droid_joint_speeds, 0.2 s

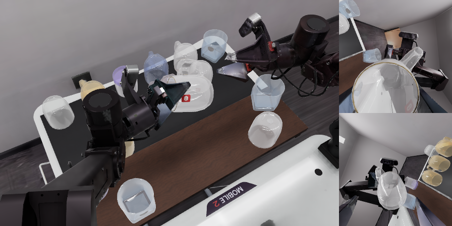R joints 11 71 18 53 -61 65, 252 -105 291, 32 95 1, 39 -12 -91, 87. L joints -27 79 28 41 53 -63, 245 24 273, 15 -98 -10, -27 -14 95, 77. Camera -78 235 785, 48 -28 -83, -50 -87 0

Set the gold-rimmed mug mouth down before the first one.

[0.19, -0.03, -0.07, 0.34, 0.14, 0.28, 0.00, -0.10, 0.21, -0.06, 0.73, -0.29, -0.70, 0.59]
